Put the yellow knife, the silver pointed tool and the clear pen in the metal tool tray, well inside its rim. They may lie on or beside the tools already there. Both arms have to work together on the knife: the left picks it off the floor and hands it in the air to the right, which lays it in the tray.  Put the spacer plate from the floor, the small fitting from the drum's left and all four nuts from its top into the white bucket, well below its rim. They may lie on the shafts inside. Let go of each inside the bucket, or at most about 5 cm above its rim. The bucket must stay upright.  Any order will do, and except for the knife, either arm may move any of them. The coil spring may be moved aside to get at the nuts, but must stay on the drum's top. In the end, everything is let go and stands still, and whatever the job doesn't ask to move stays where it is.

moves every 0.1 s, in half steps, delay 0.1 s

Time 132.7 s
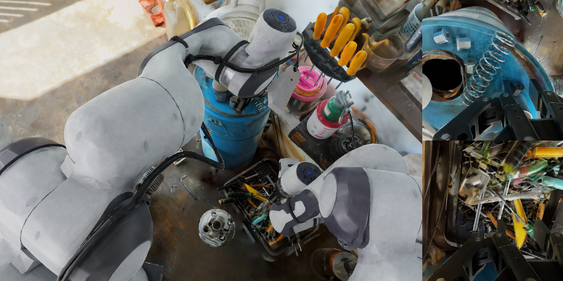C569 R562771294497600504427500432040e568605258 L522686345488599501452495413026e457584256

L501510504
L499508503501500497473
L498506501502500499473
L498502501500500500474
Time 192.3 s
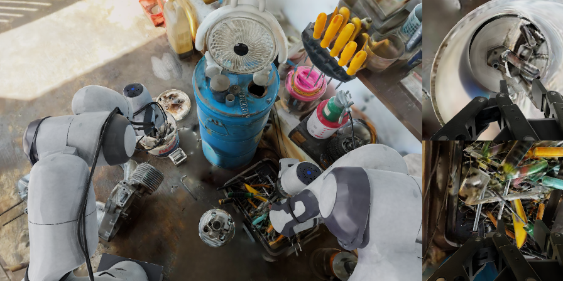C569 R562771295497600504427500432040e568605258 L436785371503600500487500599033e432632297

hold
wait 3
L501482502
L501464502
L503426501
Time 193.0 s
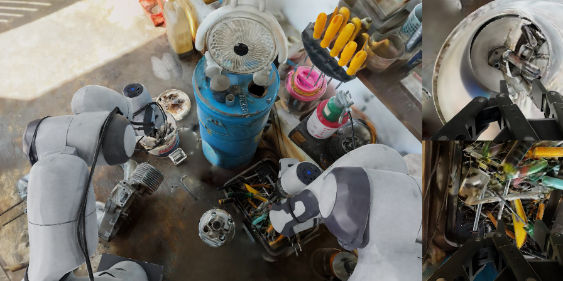C569 R562771295497600504427500432040e568605258 L436784371503600500487500599033e432630297

L506394498
L527358493499504498500
L548334486499508498500
L566322476499510498500
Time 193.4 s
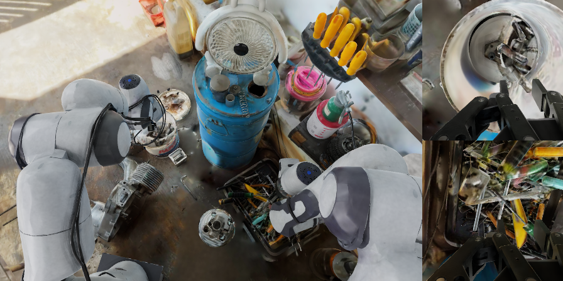C569 R562771295497600504427500432040e568605258 L437770372503600501487499599033e432620293

L571318466499514498500
L564320452499514496500
L555324444500514494500
L539326434500514494500
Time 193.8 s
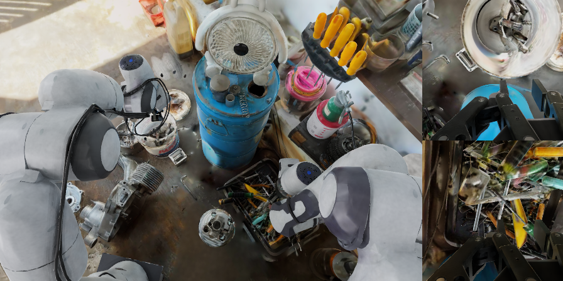C569 R562771295497600504427500432040e568605258 L449743369506600501494499600033e435601281

L529328429501516491500
L521328424501516491500
L514328420501516491500
L515328417502518493500
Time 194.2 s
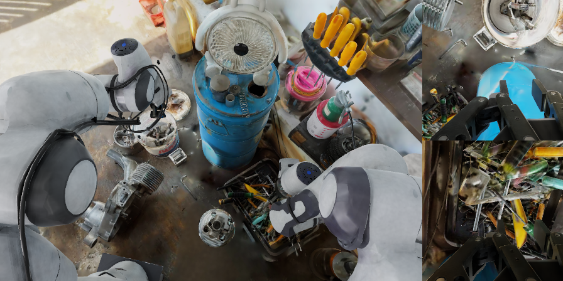C569 R562771295497600504427500432040e568605258 L456717359510599500502500600033e434584263

L517330417504518492500
L532332418507520496500
L546336422508522497500
L575350433509524503500
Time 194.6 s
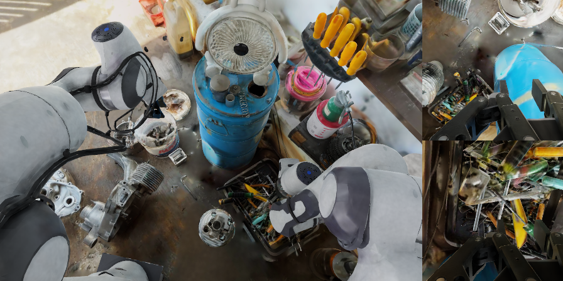C569 R562771295497600504427500432040e568605258 L460692346514599499511500599033e435574241

L600362446511526507500
L632390471515526512500
L652412490514526516500
L664438518515524520500
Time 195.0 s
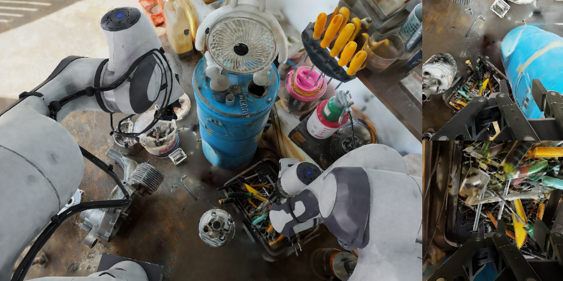C569 R562771295497600504427500432040e568605258 L477673335512599502525495597033e437571224

L669454539514524523500
L674472561514524525500
L679488578512524523500
L684506593509524522500
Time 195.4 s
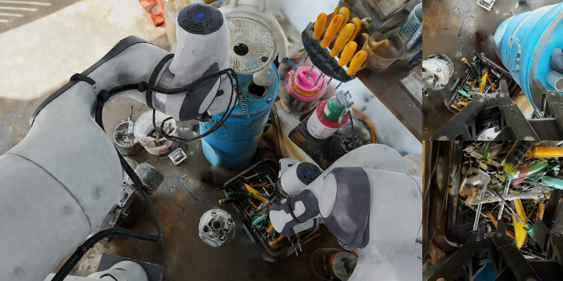C569 R562771295497600504427500432040e568605258 L502665332501600509540491591033e441571227

L687518601509522522500
L674530605509520520500
L663536604508518518500
L634544599509518514500
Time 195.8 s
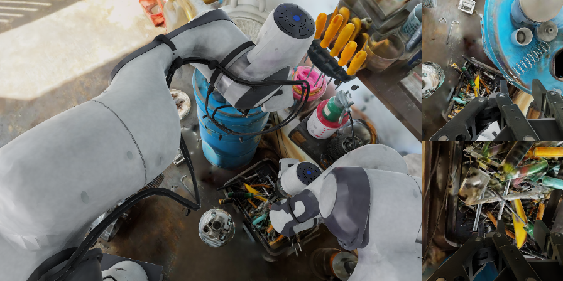C569 R562771295497600504427500432040e568605258 L527667338490598515554493584033e449577245

L609546595508516512500
L565552584507510508500
L533554575508504506500
L509546566508500504500
